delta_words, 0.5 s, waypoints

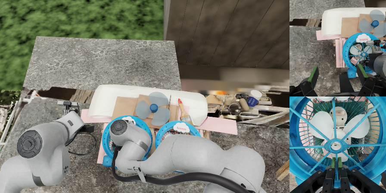R -110 1038 258, -2 100 1, 100 2 -3, 5. L -287 773 288, 3 88 47, 100 0 -6, 85. Camera 1209, 0 87 49, 100 0 0

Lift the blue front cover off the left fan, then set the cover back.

R right 43 up 71 near 2 ccw 1 tipright 1 close 4
